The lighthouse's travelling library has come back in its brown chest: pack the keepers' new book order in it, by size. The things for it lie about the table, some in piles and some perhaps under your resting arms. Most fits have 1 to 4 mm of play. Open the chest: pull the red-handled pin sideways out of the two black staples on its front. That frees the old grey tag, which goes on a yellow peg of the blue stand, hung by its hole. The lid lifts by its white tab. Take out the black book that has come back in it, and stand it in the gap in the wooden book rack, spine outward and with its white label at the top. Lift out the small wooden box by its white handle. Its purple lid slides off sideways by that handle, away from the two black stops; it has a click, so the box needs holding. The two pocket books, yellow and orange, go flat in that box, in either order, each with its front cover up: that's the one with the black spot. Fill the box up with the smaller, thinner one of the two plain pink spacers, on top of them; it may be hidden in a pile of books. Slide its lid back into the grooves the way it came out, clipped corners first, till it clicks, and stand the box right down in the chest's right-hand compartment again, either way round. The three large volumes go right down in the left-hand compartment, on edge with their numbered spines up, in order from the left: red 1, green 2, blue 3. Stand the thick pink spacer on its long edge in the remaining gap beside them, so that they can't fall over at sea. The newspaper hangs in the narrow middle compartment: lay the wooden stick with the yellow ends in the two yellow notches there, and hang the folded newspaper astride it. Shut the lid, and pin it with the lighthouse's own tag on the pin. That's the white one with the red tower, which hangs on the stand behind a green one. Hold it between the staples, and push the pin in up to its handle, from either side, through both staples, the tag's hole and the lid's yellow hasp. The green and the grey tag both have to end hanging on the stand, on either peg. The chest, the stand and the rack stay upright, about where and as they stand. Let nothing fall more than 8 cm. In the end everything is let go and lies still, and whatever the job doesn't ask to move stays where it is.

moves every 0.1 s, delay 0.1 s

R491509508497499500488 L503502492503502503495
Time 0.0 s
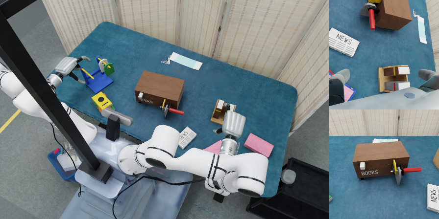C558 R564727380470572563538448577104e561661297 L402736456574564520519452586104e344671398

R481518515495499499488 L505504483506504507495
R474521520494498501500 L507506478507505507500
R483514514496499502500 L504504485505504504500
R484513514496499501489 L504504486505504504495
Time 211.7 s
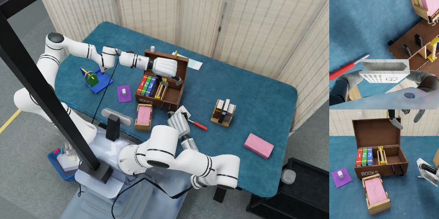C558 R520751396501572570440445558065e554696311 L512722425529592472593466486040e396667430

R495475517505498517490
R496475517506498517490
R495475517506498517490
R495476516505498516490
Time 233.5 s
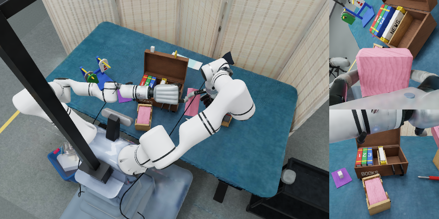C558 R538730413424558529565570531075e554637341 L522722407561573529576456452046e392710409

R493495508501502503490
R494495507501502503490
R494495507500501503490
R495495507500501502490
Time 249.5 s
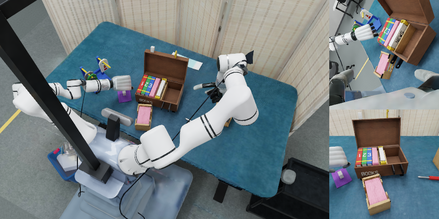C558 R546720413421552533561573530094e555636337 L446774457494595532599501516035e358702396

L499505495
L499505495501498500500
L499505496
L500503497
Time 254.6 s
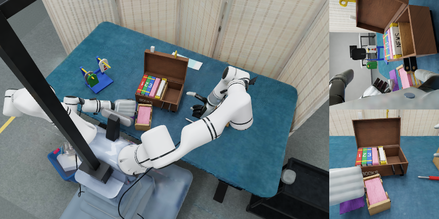C558 R532739408432529567519596478094e559654341 L456768416498594535599505490017e352701387

R485516489492514512500
R484516488493513512500
R483517487493513513500
R482517487492513513500
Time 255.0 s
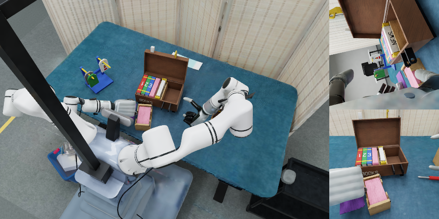C558 R526745404441525577496594466095e561661338 L456768416498594535599505490017e352701387

R482516487493513513500
R481516486493513513500
R481517484492513513500
R480517484492513513500
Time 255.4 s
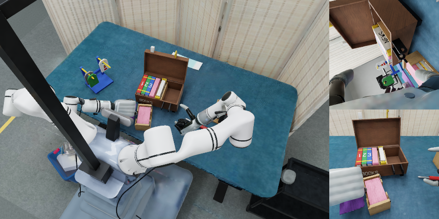C558 R518752398452524584472587460095e562669333 L456768416498594535599506490017e352701387

R480517484492513513500
R480517485493513513500
R480517485493514513500
R480516486492514513505
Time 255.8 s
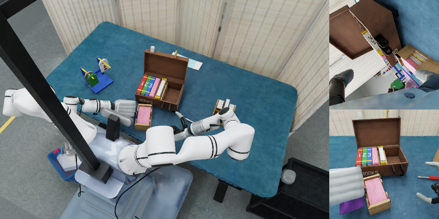C558 R510759392464525590449575459095e562678326 L456768416498594535599506490017e352701387

R479515487492513513505
R479514489493513513500
R479514490493513513500
R479513492493514514500
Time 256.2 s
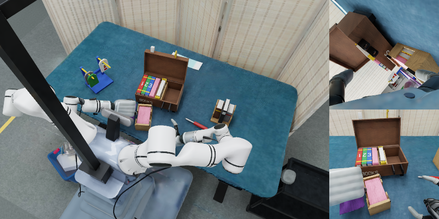C558 R502765388476529593429560463096e559688318 L456768416498594535599506490017e352701387

R479513493493514514500
R480513495493514513500
R480511497493513513500
R479509500493514513500
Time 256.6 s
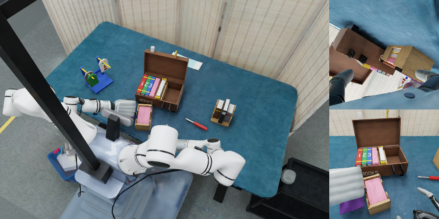C558 R493769386488534593413541473096e553698311 L456768416498594535599506490017e352701387

R478508503493514513500
R478506506494514514500
R478506508494514514500
R480506508494513512500
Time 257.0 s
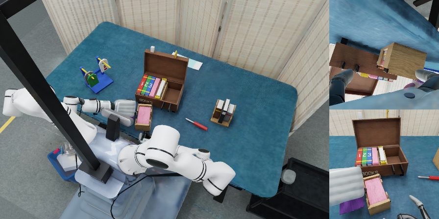C558 R484772388499541591403521489096e545707306 L456768416498594535599506490017e352701387

R483504507496511510500
R487503506497508508500
R493502503498505505500
R494502503498504504500
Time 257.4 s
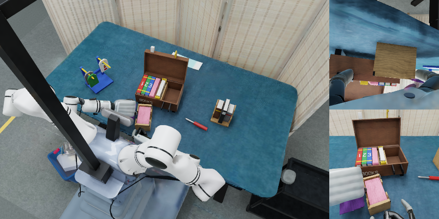C558 R479773391504545589400509500096e538713303 L456768416498594535599506490017e352701387

R494503503497505504500
R493502503497505504500
R493501503498504504500
R493501503499504504500
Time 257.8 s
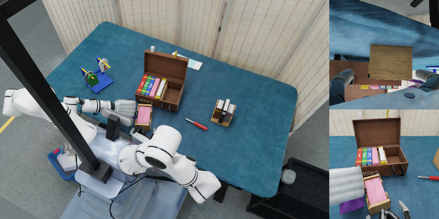C558 R476773392507548587400504505096e534715302 L456768416498594535599506490017e352701387

R493502503498504504500
R495502502498503503500
R498501501
hold
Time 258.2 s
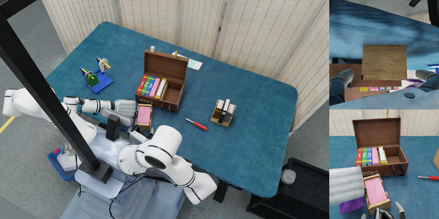C558 R474774393508550586400500509096e531716302 L456768416498594535599506490017e352701387

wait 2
R500503504
R500505508
R500504510
R500502506
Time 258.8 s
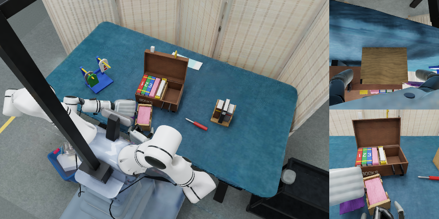C558 R474776395509550586400500510096e531717303 L456768416498594535599506490017e352701387

R500501505
R500502506
R500502507501499500500e502501513
R500501505e503500510
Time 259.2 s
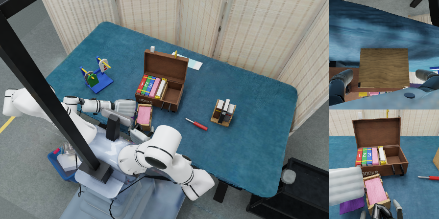C558 R475776397509550586400500510096e530718306 L456768416498594535599506490017e352701387

R499502503
R500502503
R500500503500499500460
R500499502500499500460
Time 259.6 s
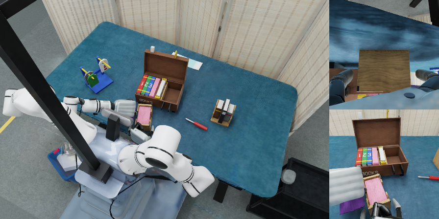C558 R474777398508550586400500509082e531718308 L456768416498594535599506490017e352701387

R500499501500500500460
R500499501500500500460
R500499501501500500460
R500499500501500500460
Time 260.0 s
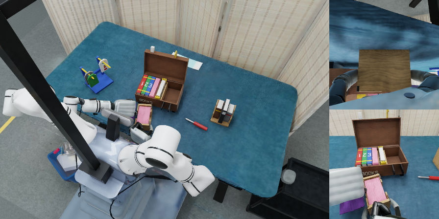C558 R475777398508550586400500508077e531718309 L456768416498594535599506490017e352701387

hold
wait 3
L503501499500499500490
L505502498
L506501496
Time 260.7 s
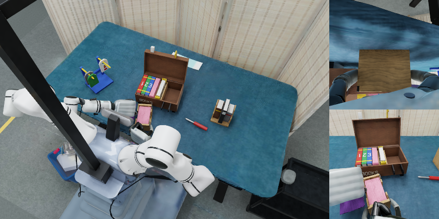C558 R475777398508550586400500509077e531718309 L457768415498594535599506491017e353702387

L505502498
L505504499
L504504500
L504504500
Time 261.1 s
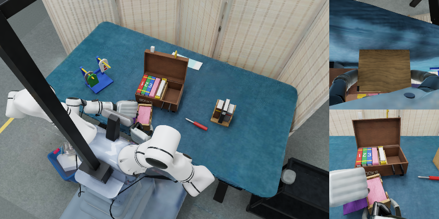C558 R475777398508550586400501509077e531718309 L458769415498594534599506491017e354704387

L504505500
L503507499
L501505499
L500500500500500500490
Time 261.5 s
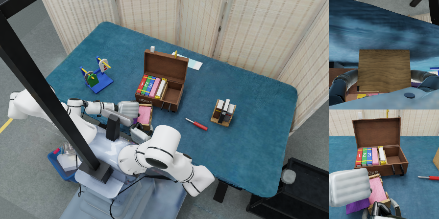C558 R475777398508550586400501509077e531718309 L460770415499594535599505490017e355705387

L500500500
hold
hold
hold
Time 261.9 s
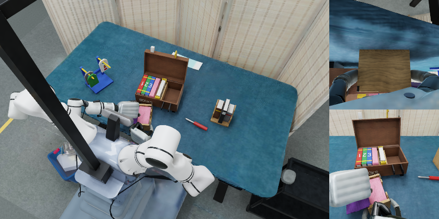C558 R475777398508550586400501509077e531718309 L460770415499594535599505491017e355706386

L502501499
L503501499499499499490
L504501499
L504500499500498499490
L506501500501498498490
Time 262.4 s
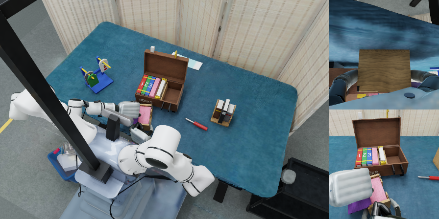C558 R475777398508550586400500509077e531718309 L462770414499594535600504492017e356707385

L507501499
L505501499500500498490
L505501500
L507501500
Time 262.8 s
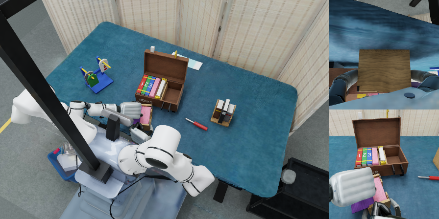C558 R475777398508550586400500509077e531718309 L464770414501593535600501492017e358709384

L506500500499500500490
L506500500
L507500500
L507500500
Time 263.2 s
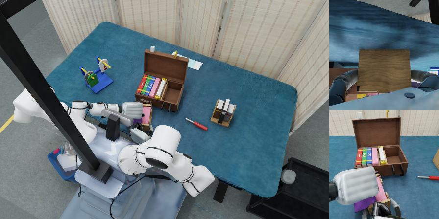C558 R475777398508550586400500509077e531718309 L466770414501594535600502492017e360710385

L507500500
L507500500
L506500500
L507500499500499499490
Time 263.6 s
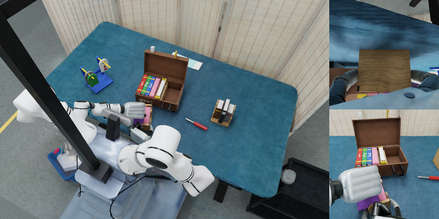C558 R475777398508550586400500509077e531718309 L469770414501594535600502492017e362711386

L508500499
L506499500e505502504
L507499499499501499490e504499510
L508499498500505499490
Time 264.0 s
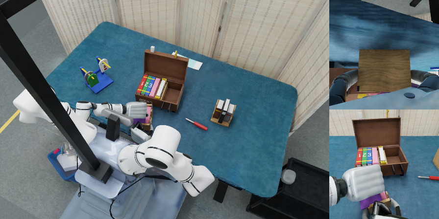C558 R475777399508550586400500509077e531718309 L471770414501594535600501493017e364712388

R498501499 L508498498500507500490
L508498500500505500490
L508498501
L507498500
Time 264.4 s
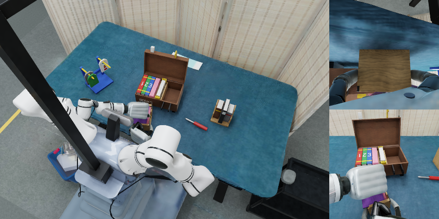C558 R475777399508550586400500509077e531718309 L473770414503594535599502487017e365710393

L508498500500499499490
L510498500
L509498500
L509497499
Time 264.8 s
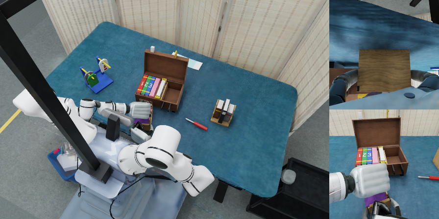C558 R475777399508550586400500509077e531718309 L476770414503594534599501488017e367712393

L509498499
L509498499501499498490
L506498499
R497500498 L504498499
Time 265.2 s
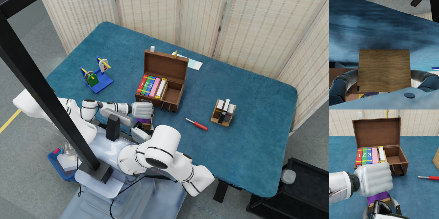C558 R476777399509550586400500510077e531718309 L478770414503593535599501489017e369713392

R497500498 L504498498
R497500498 L504498498
R497500498 L500500500500500500490
R497500498
R496500498
R496500498
R497500498500499500534
R497500498500499500534
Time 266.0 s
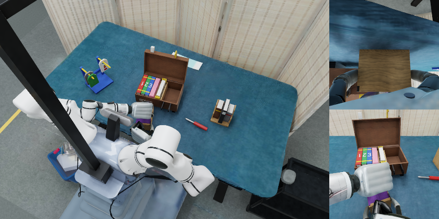C558 R476777399509550586400500510078e531718309 L478770414503593536599501489017e369713392

R496500498500499500526
R501501500499500500506
R502502500
R502501500
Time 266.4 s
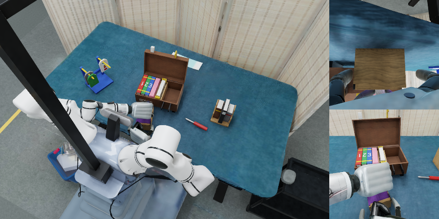C558 R474777398507550587400500508097e531718308 L478770414503593536599501489017e369713392

R502501500
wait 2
R500495492
R499490483
R498488478 L500486499
R498489478 L500472499499501500490
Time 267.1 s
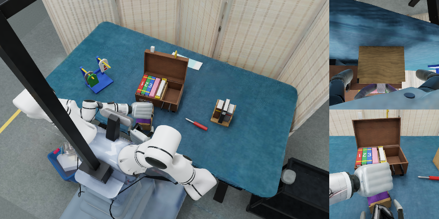C558 R474774393507550586400500508097e532716304 L477769414502594535599502490017e370711396

R499494487 L500463496494503502490e503469547
R500499495 L499462496490504504490
L499469498493505503490
L506471503496504501490
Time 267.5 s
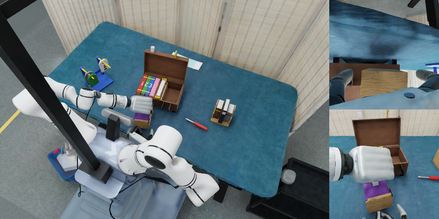C558 R474772390507550586400500508097e533715300 L477755411500597524599504484017e372698411

L511469507497503501490
L516463509498504501490
L518466511499504501490e523450529
L520467513501503500490e522453522
